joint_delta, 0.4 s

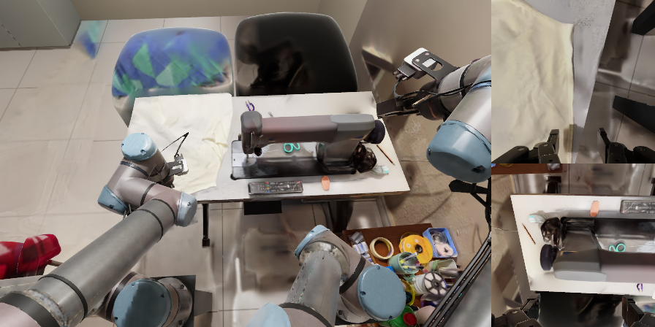R joints 45 -128 111 -95 -71 -40, 371 -336 425, 49 -2 -87, 0 100 -2, 88. L joints 68 -100 142 -133 -91 -125, 345 283 62, 0 -1 -100, -97 -24 0, 46. Camera 2 41 889, 48 -3 -88, -5 -100 0

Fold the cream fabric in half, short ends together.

L504532503465504505489
